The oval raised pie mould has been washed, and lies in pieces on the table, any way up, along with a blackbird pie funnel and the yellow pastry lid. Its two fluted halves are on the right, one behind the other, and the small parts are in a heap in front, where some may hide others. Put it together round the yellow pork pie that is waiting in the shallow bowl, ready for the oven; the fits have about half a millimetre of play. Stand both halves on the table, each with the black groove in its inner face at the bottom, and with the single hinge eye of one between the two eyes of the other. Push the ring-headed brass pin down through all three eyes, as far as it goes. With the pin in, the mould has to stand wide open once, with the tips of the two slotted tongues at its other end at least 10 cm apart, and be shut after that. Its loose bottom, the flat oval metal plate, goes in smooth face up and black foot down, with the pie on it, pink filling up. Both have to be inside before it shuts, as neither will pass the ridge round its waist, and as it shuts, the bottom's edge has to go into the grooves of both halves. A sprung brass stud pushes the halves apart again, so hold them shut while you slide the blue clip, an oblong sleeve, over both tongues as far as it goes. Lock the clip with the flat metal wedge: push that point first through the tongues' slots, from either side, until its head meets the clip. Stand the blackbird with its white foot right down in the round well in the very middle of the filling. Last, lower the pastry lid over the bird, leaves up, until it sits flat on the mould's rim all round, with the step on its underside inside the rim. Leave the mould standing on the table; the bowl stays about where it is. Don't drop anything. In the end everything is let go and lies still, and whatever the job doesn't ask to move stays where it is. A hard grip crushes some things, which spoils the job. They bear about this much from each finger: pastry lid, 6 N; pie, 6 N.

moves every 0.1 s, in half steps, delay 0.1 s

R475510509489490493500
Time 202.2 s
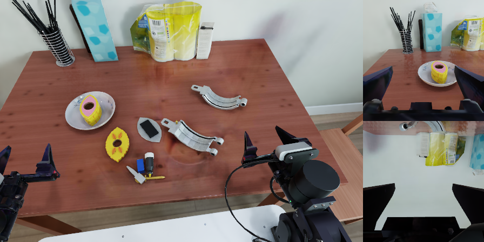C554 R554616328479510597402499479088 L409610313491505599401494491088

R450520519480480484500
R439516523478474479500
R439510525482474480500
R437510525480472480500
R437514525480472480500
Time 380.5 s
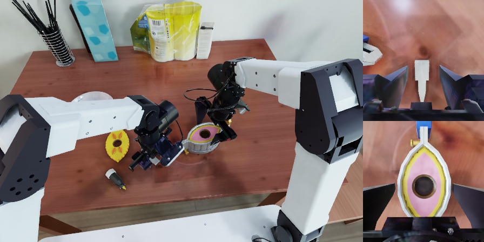C554 R520643342469594487458499591088 L480655324499600499564501577030

R498506500 L502500502500500498471
R498506500 L502500502502500500482
R498506500 L502500502502500500482
R498506500 L502500502502500500482
R498504500500498502460
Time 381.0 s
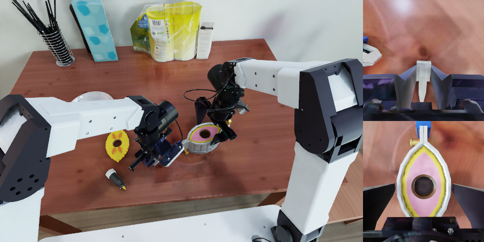C554 R520643342469594487458499591088 L480655324500600499564501577020

R498502498500498502460
R498500498498500500460
R500500500498500500460
R500500498500500500460
hold
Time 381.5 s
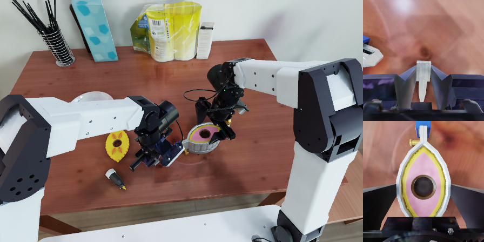C554 R520643342469594487458499591077 L480655324500600500565500576020

hold
hold
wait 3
L498478500
L500456500
L511430493500504498490
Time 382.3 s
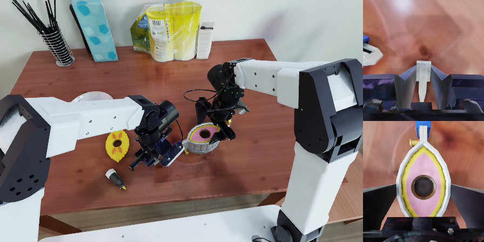C554 R520643342468594487458499591077 L480653324499600500565501576020

L519418488500510498490
L537434474498520500490
L550452463498528500490
L546470465498526500490
L550486467498528502490
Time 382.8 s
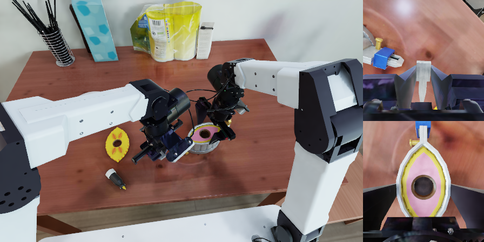C554 R520643342468594487458499591077 L489638319500600501575499566019

L558496466498530502490
L546500471498524502490
L541508472498522500490
L536516480498520500490
L538518480498520500490
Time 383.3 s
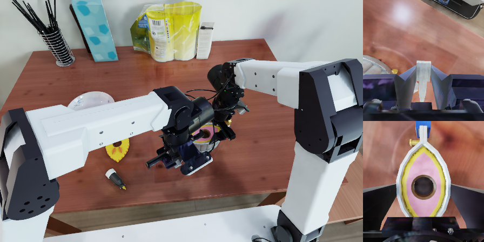C554 R520643342468594487458499591077 L500640313499600501586500551019

L534514484498518498490
L521516492500512498490
L508520501
L504520502
L504518504
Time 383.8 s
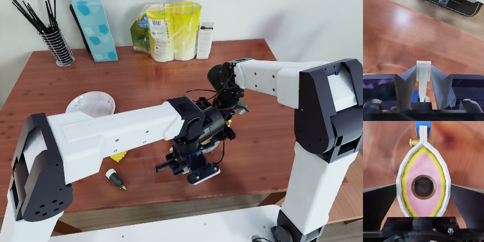C554 R520643342468594487458499591077 L504644311499600501590500543019

L504516504
L502518504
L502518504
L502512504
L502506502
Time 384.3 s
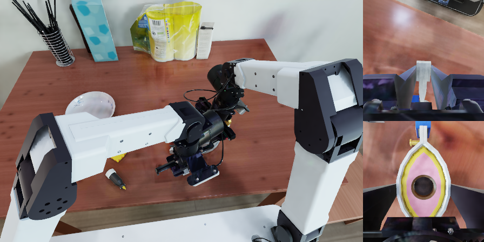C554 R520643342468594487458499591077 L504647312499600501590500543019

hold
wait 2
L500502504498500500490
L497502508496496500490
L495500511
L493498511
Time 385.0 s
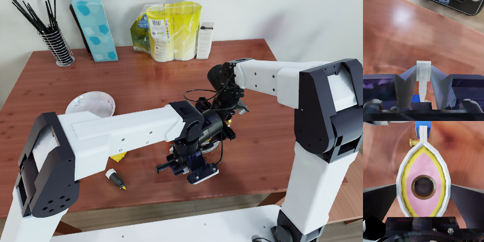C554 R520643342468594487458499591077 L504648313500600500589500545019

L495498508
L495500508
L495500509
L495500508
L495500508
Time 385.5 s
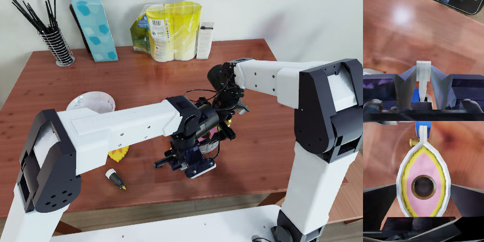C554 R520643342468594487458499591077 L502647316500600500589500545019

L495500508
L495500508
L495500509
L495500509
L495500509
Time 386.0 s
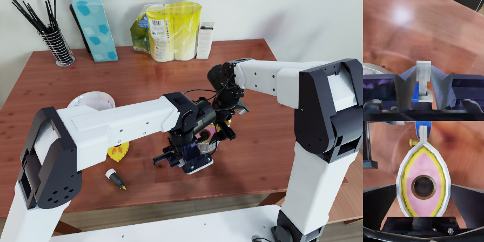C554 R520643342468594487458499591077 L501647319499600500589501545019

L495500509
L495500509
L495500508
L495500509
L495500509
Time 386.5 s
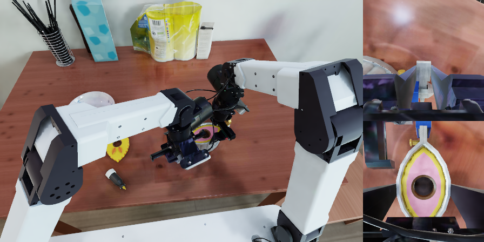C554 R520643342468594487458499591077 L500647322500600500589500545019

L495500508
L495500508
L493500511502500500490
L492500513
L494500513
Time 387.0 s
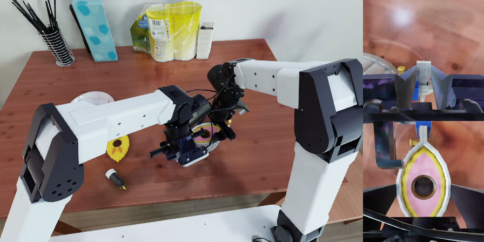C554 R520643342469594487459499591077 L499647323500600499590500544019

L492500513
L494500513
L495500511
L495500511
L495500511
L493500511
L493500511
L495500509
L495500509
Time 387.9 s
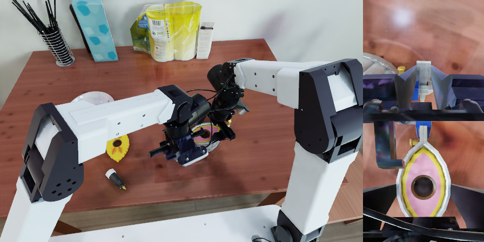C554 R519643342468594487459499591077 L499647323501600498590500544019

L495500509
L495500508
L498500504502500500524
L498502498500500500524
L501502494498500500519
L509500491
L507470493
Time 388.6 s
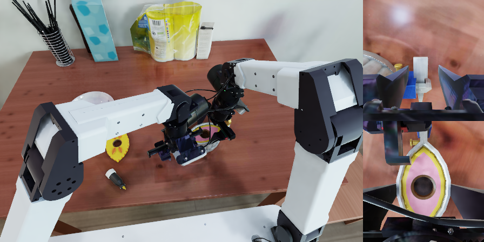C554 R520643342469594487459498591077 L497648324499600499590501544042

L507442491
R500500500498500500514 L476452477506494505500
R500500500498500500512 L448472458513488511500
R500500502498502500511 L466490460507490507500
R505482513 L479500457506492501500
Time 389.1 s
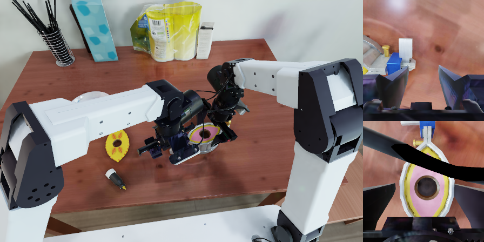C554 R520644340470594485457501590088 L488640324490599510586503551042

R510462515506504501500 L466510448509490505500
R514456516506504501500 L460508447511488507500
R523452511512500497500 L461506451513486506500
R536454506517496494500 L455510449513486506500
R538458504519496492500 L459510451511488505500
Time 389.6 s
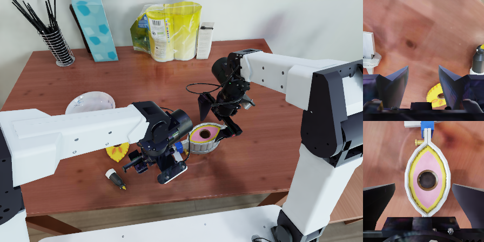C554 R524634341471595488457498590088 L475643317478595523580504560042

R544462503523494491500 L459510453511488507500
R548460499527492489500 L453512450513486508500
R548462501527492489500 L455512451511486507500
R548462501528492487500 L455512453513486508500
R550460502530490487500 L451514452515486508500
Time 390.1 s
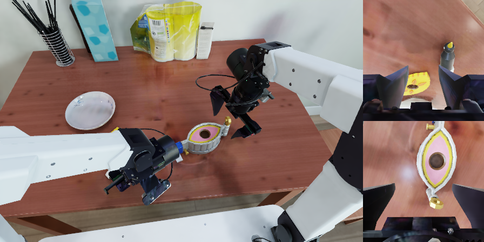C554 R534626338479598502451487586088 L461646310464587535572502569042

R548460503530490487500 L453512452513486508500
R550460502530490487500 L480508466504492500500
R550460502530492487500 L501504476496496496500
R546460505530492487500 L510504481493500493500
R527474509519496492500 L510504479491502493500
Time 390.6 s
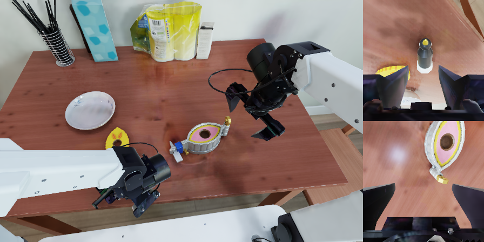C554 R545618335487597519442477579088 L454647307457581540567499574042

R523478511517496494500 L510504479491502495500
R523478509517496494500 L510504479491502495500
R525474509519496494500 L506504483492502497500
R521478510517498496500 L503502488
R517480510515498496500 L501502494
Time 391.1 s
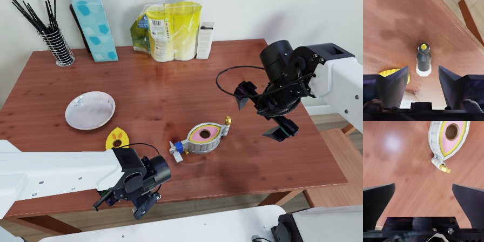C554 R550614334490596526439474574088 L455647305459583538568500574042

R515482512515498496500 L500500496
R515482512515498496500
R515482512515500496500
R515482514514500498500
R510484515512500499500
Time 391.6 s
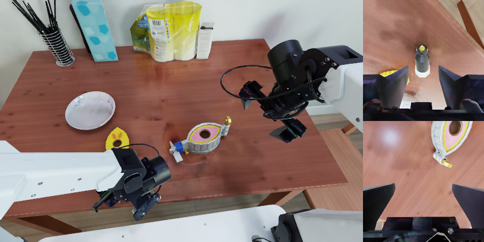C554 R553612333493595530436472572088 L455647304459583537568501573042

R504488517510500499500
R500490516510502501500
R500490516510502501500
R502488516510502501500
R502488516510502501500
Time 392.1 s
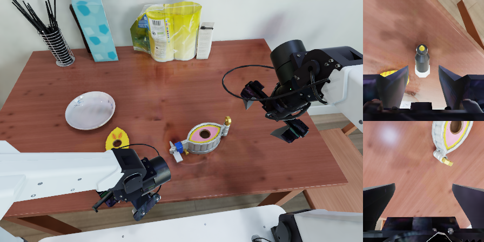C554 R553612333493595531436471571088 L455647304459583537568500573042

R503492512508502499500
R501494508
R500496504
hold
hold
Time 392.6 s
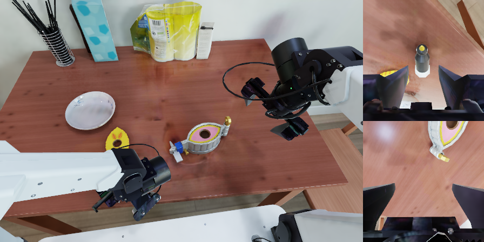C554 R553611335493594535436469571088 L455647304459583537568500573042

hold
L495512506498498500500
L491522511498496500500
L490526513
L495522511
L497518510
L495518509
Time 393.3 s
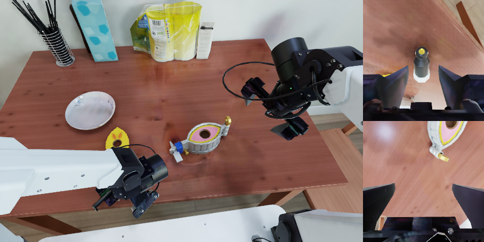C554 R553611335493594535436469571088 L453651306459584536566501575042

L495518509
L497514508
L497512508
L495512508
L495510506500498500460
